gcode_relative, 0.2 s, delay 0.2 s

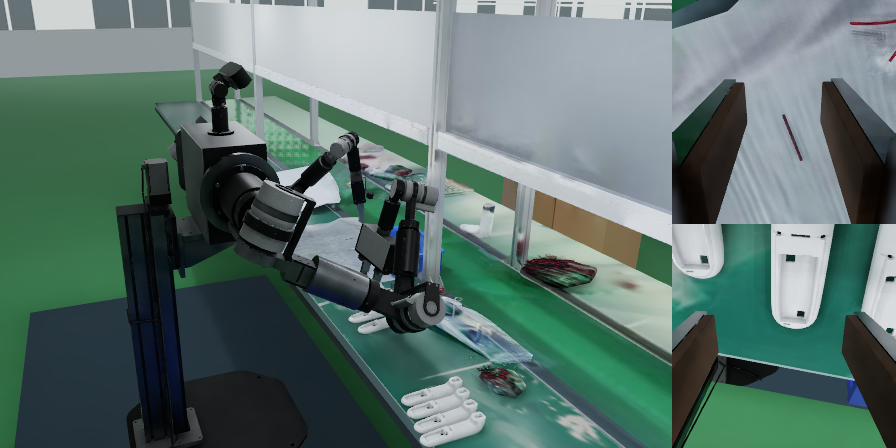R 321 -255 91, -24 8 -97, 14 -98 -12, 45. L 552 289 93, 17 3 -99, -36 -93 -9, 26. Camera -337 -1654 842, 35 87 -34, 93 -38 0

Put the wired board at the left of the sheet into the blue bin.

T1 G91 G1 X0.0 Y0.0 Z0.0 A0.0 B0.0 C0.0 S44.4
T2 G91 G1 X-0.3 Y2.4 Z-11.4 A-1.0 B0.7 C5.0 S24.7
